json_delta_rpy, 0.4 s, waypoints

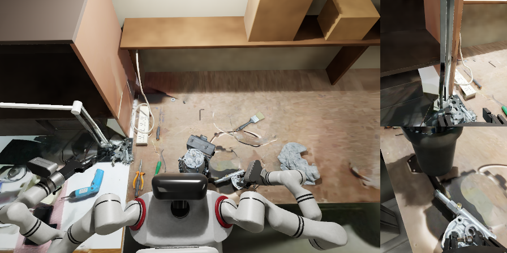R 183 -289 67, 21 43 -88, 90 -43 0, 37. L 234 423 267, 74 -30 -60, -37 -93 1, 63. Camera -101 -35 1204, 46 0 -89, -2 -100 -1

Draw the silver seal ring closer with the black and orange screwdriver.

{"right": {"position": {"x": 3.6, "y": -5.5, "z": 24.7}, "rotation": {"roll": -0.1, "pitch": 0.2, "yaw": -0.3}, "grip": 0.60}}
